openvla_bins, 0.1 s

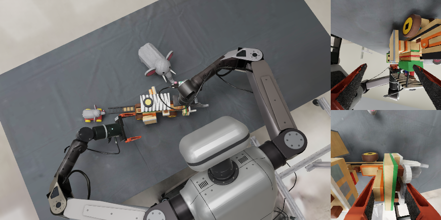R 88 -26 1197, 0 20 98, 100 -8 2, 47. L -134 73 1153, 83 -14 54, -28 -94 19, 99. Camera 1281, 0 -21 -98

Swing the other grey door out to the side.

128 128 128 128 128 128 88 128 128 128 128 128 128 255
